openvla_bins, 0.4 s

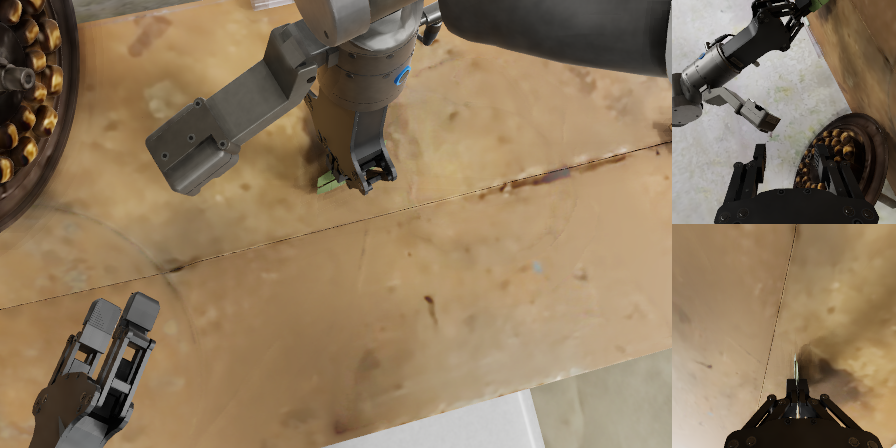R 5 -41 865, -6 36 93, -51 -81 29, 2. L -130 57 719, 32 -87 37, -57 13 81, 45. Camera 867, 18 -16 -97

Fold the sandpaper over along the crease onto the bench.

125 126 131 157 113 136 0 128 128 128 128 128 128 161
